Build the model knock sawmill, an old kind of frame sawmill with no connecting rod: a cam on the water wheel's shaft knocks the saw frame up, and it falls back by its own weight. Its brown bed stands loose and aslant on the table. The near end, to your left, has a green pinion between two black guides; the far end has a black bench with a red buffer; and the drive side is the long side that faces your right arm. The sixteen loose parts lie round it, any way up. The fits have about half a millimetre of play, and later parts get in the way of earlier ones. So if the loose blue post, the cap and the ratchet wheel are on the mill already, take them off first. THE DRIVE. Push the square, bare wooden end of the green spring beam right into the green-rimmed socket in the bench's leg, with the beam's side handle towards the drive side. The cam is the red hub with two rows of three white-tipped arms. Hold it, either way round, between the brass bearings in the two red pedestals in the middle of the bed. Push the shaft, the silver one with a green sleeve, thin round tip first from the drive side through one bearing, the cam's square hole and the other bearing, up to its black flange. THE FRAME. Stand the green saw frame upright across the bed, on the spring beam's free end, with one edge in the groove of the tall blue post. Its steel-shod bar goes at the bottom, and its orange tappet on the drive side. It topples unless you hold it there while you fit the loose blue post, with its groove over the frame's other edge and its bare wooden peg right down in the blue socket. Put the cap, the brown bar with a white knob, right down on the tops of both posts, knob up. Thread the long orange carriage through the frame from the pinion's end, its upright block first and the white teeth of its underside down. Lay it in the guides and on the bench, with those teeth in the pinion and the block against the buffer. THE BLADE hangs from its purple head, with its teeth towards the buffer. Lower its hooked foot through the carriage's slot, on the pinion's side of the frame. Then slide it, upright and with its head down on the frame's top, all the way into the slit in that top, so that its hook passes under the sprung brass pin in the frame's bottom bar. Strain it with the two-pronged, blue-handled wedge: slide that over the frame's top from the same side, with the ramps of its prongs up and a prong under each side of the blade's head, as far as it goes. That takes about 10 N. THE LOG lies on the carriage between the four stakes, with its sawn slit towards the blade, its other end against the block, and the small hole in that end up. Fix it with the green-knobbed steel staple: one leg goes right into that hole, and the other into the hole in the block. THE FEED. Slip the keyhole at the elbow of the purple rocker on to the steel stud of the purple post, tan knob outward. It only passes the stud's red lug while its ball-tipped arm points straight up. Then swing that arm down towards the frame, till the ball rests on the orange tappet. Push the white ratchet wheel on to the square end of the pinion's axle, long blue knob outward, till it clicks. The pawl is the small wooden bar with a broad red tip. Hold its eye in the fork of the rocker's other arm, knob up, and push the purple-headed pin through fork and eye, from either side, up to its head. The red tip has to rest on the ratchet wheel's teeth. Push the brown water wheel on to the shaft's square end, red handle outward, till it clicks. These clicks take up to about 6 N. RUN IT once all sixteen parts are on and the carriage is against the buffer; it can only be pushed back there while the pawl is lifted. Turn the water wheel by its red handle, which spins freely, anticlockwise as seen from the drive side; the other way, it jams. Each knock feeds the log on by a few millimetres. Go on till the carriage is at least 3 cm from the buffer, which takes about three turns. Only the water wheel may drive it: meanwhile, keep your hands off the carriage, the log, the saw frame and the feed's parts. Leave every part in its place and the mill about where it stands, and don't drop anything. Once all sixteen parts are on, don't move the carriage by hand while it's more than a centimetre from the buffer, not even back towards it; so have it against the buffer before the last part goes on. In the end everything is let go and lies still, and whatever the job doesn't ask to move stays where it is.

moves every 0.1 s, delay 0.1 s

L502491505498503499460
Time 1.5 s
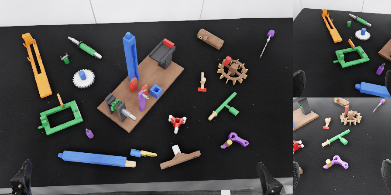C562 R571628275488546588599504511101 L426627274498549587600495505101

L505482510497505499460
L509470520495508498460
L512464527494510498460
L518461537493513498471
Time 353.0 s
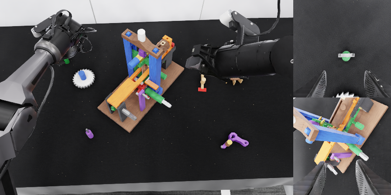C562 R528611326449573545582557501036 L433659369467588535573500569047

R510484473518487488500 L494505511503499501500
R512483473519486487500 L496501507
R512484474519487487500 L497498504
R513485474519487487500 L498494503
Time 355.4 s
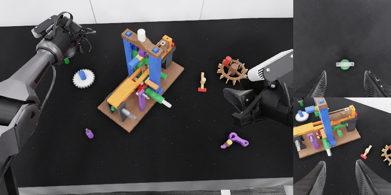C562 R542602305457561567585502552036 L432661372466586537572499569047

R499499498
hold
hold
hold
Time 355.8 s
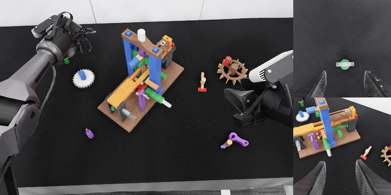C562 R542601305457561567585502553036 L432661372466586537572499569047

hold
hold
hold
L496506503
L493511506
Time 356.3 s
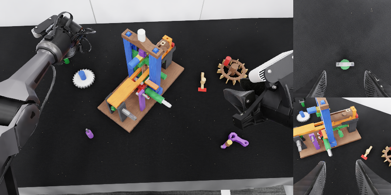C562 R542601305457561567585503553036 L432661372466586537572499569047

L492513508500499500500
L495514507
L498514506
L499514505
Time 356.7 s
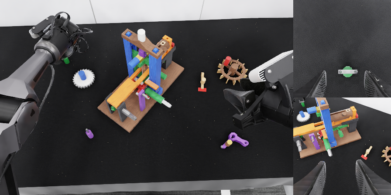C562 R542601305457561567585503553036 L429663373466586537571498570047

L498513505
L498514505
L498512504
L498512504
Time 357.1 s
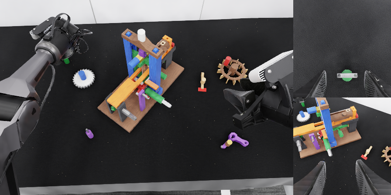C562 R542601305457561567585503553036 L429665375466586537571498570047

L498512504
L499511503
L500509503
L501507502
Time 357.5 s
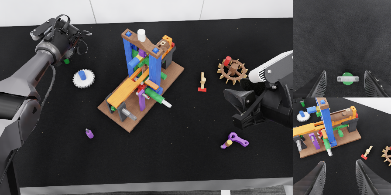C562 R542601305457561567585503553036 L428667375466586537571498570047

L501506502
L501506502
L501506502
L500505501
L500503500
hold
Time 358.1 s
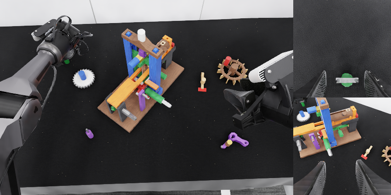C562 R542601305457561567585503553036 L428668376466586537572499570047

hold
L501502499
L502502499
L502502499
L501502499
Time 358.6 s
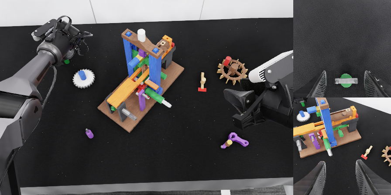C562 R542601305457561567585503553036 L428668376466586537571498570047

hold
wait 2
L500501499499500500460
L500501499499500500460
L500501499499500500468
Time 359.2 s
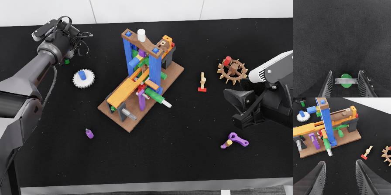C562 R542601305457561567585503553036 L428669376466586537571498570027

L500500499499500500474
L500500499499500500474
L500500499499500500474
L499495500
R500500499 L497489500500500500490
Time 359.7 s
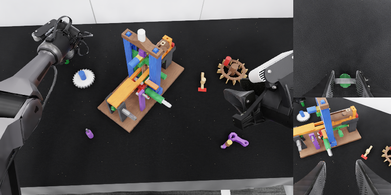C562 R542601305457561567585503553036 L428669376466586537572498570027

L499481498
L501475497501500499490
L511467492504503495490
L520462488506505491490
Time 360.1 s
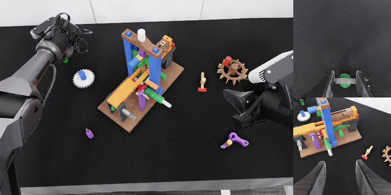C562 R542601304456561566585503553036 L428664375467587537572498570027

L519471489505505493490
L525474488506507491490
L529475485507508490490
L531474483508508488490
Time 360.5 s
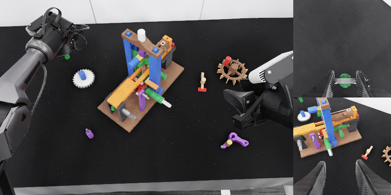C562 R542601304456561566585503553036 L434655370476587542575488566027

L533470482510509487490
L533469481510509487490
L532470481510508487490
R494500502499500503493 L532470481510508486490
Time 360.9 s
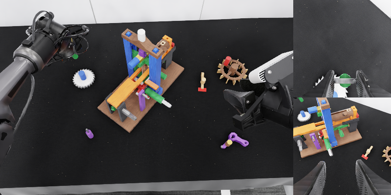C562 R542601304456561566585503553036 L444647364491585552577473558027

R488500504499500506493 L532469480511508486490
R486499506499500507500 L529471481510507487490
R480498508499500510500 L529470480510507486490
R474499509497500512500 L529468479511507485490
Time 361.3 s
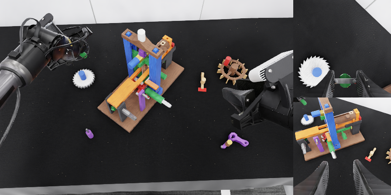C562 R539599304453558567584508553030 L453639358506580560576457549027

R474502510496500512500 L526471482510506487490
R470503510495501514500 L526469481511506486490
R466502511495501516500 L527467480512506485490
R469502510495501515500 L523470482511505487490
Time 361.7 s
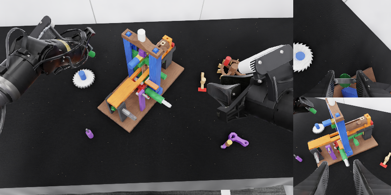C562 R531599306445553564582523552030 L460630352521571567571442540027

R468502509494502516500 L522467481511505485490
R466503508493502517500 L522465479512504484490
R471503508493502515500 L518469481510504486490
R470503508493502515500 L517467480511503485490
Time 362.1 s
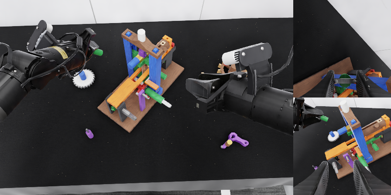C562 R521599308437548561578540548030 L467621346533560573563428530027

R466504507492501516500 L516465477512503484490
R472503505493501514500 L514470481510502486490
R471504505492502515500 L512468479511502485490
R468504505491503517500 L510465476512501483490
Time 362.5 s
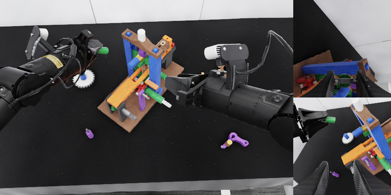C562 R513600309432545558572554544030 L471614340542549577553418523027

R475504505492502513500 L508471480510501486490
R474505504491503514500 L506469479510500484490
R471506504490503516500 L505467475511500481490
R477505503492503513500 L503473480509500485490
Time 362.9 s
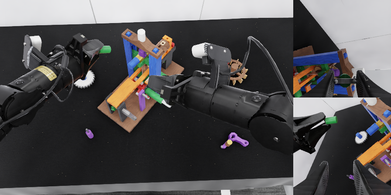C562 R503601310426539555562570534030 L474605332550531581538408512027

R476506503491503513500 L499472479509499483490
R472506502490503515500 L495472475509498480490
R467508501487504518500 L489474471509495477490
R467510501486504519500 L484476471508493476490
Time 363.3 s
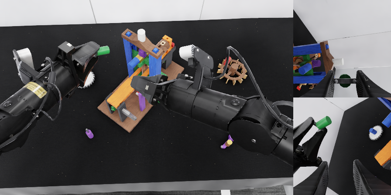C562 R494602309422533553551583523030 L474598324553514584520402504027

R469511500485505519500 L477489473504490477490
R471511500485505519500 L471501476501487479490
R476511499486506517500 L471519483496486484490
R481511498487506515500 L474531488493488489490
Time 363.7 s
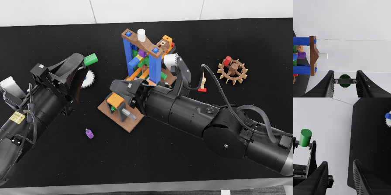C562 R485606308419526552534594506030 L468597315545500589495400503027

R486510498490505512500 L480532492493490494490
R489511497489506512500 L485532493493492498490
R491512496489506512500 L488531494493493500490
R493511498491505510500 L490525496494495500490
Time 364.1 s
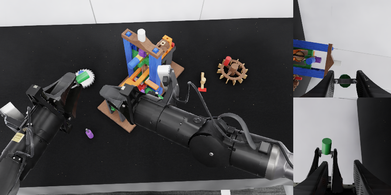C562 R481608306418522553520597491030 L464609313538507592489401511027

R490511503493505508500 L492519497496496501490
R487510507495504506500 L494514497497497501490
R485509508496503504500 L495512498498497502490
R488505507497503504500 L495510498498497502490
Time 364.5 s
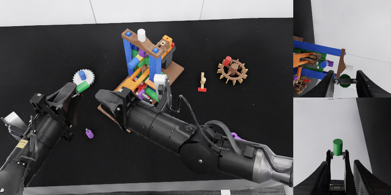C562 R477612306418521554513597482030 L462614312535512593489402516027

R490501507500502503500 L495506499
R491501508 L496503499
R492501509 L497502500
R492500509 L497501500
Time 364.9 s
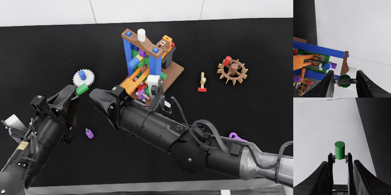C562 R474613307419520554511597480030 L462615311534513593489402518027

R492500509 L497501500
R493500508 L497500499
R496501507 L498500500
R498500506
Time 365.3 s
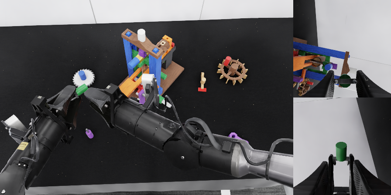C562 R472613308418520554511597480030 L461616311533513594490402517027

R500500505
R500499505
R500499505
R500499505
R500500505
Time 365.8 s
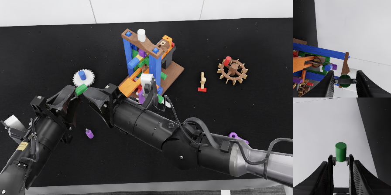C562 R471613308418520554510597480030 L461616311533513594490402517027

R501500504
R500500502
hold
hold
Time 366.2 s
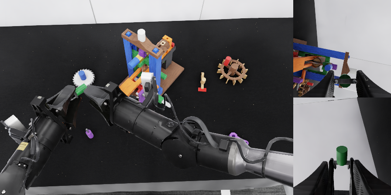C562 R472613309419519555510598481030 L461616311533513594490402517027

hold
R496502506
R492503511499500500500
R491504513
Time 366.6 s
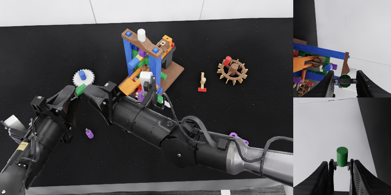C562 R470613311419519555511598482030 L461616311533513594490402517027

R494503509
R494504506
R493504504
R492504504
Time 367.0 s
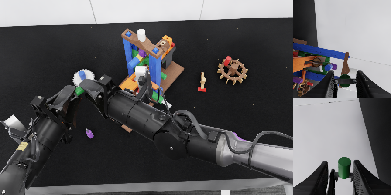C562 R468614314419518556510598482030 L461616311533513594490402517027

R493505503
R495504502
R495505502
R495505502
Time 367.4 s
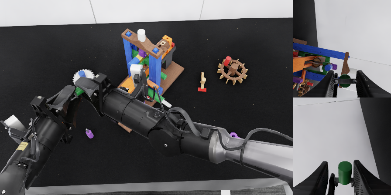C562 R466614315419518556510598482030 L461616311533513594490402517027

R496505501
R498504500
R500504499
R500503499
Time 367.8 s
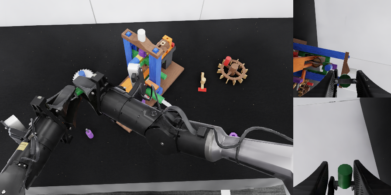C562 R465614316419518556510598482030 L461616311533513594490402517027

R500503499
R500504499
R500503499
hold
R500501499499500500470
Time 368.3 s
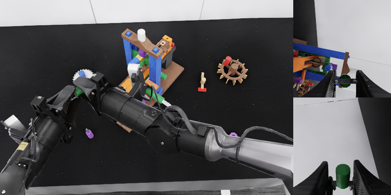C562 R465615316419520555510598481030 L461616311533513594490402517027

R500500500499500500470
R500499500500500501485
R500499500500500501485
R500499500500501501485
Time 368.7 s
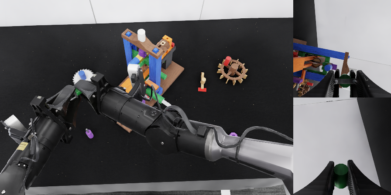C562 R465615316419520555511597480015 L461616312533513594490402517027

hold
hold
hold
hold
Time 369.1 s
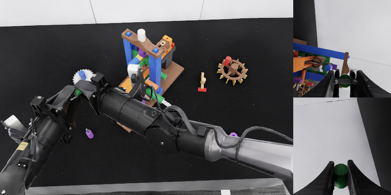C562 R465615316419520555511597480015 L461616311533513594490402517027

hold
R500500500 L500500500500500500516
R500500500500500500490 L501501500500500500516
L499500495500500500512
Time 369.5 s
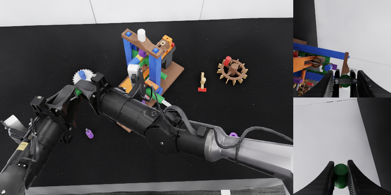C562 R465615316419519556510598480015 L461616311533513594490402517041

R500502499 L496499490
R500502499 L494499488
R500502499 L492499487
R500502499 L492499487
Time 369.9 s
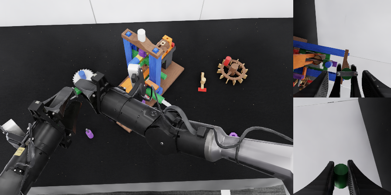C562 R465615316419519556510598480015 L461615308534513593490402517041

R500502499 L492499487
R507498505503500498490 L492499488
R515495511506502497490 L493500488
R526490518511504496490 L494500490
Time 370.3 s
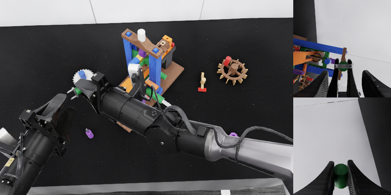C562 R466615317420519556511598482015 L459613303534512593489402516041

R533484522516505495490 L494500493
R524484516513503497490 L495501496
R526481517515503497490 L497501497
R530480518517504496490 L498501497
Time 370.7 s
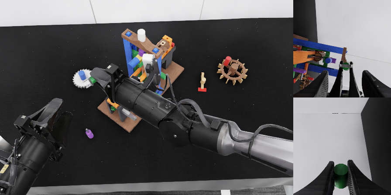C562 R474612323423516562515599494015 L458613301533512594489402516041

R528482517516504496490 L498501498
R530479517518504495490 L498501497
R533478517521504493490 L498501497
R525482512517503495490 L498501497
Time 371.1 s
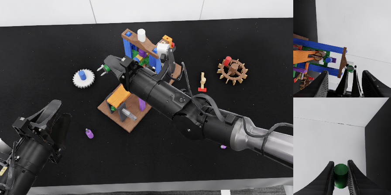C562 R484608330426509567521597510015 L458613300533512594489402516041

R525481512518503493490 L497501498
R527481512519503491490 L497501497
R530480514522503489490 L498500497
R529480514523502488490 L499499497500501501500
